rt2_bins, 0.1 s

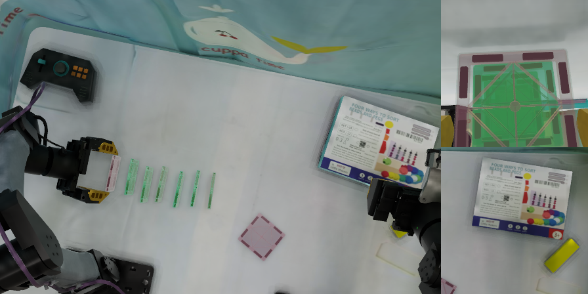R 279 -271 303, 47 0 -89, 3 -100 2, 93. L 210 261 59, 1 -74 -68, 100 0 2, 74. Camera 220 32 1087, 9 1 -100, 20 -98 1

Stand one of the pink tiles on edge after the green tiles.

0 128 128 128 128 128 128 0 128 128 126 128 130 128 86
